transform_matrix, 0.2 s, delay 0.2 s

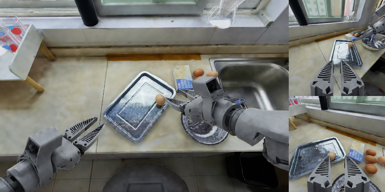R 562 -122 84, 61 35 -71, 50 -86 1, 59. L 459 164 87, 69 -45 -57, -55 -84 0, 29. Base. Camera 322 4 560, 46 -1 -89, -2 -100 0
right matrix: 0.610 0.504 0.612 0.562 0.360 -0.864 0.353 -0.122 0.706 0.005 -0.708 0.084; gripper: 0.059
left matrix: 0.477 -0.549 0.686 0.459 -0.314 -0.836 -0.451 0.164 0.821 0.000 -0.571 0.087; gripper: 0.029
base: 0.000 0.000 0.000

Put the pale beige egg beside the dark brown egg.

right matrix: 0.597 0.535 0.599 0.544 0.379 -0.845 0.377 -0.094 0.707 0.002 -0.707 0.083; gripper: 0.058
left matrix: 0.478 -0.548 0.687 0.459 -0.314 -0.836 -0.450 0.164 0.821 -0.001 -0.571 0.087; gripper: 0.030
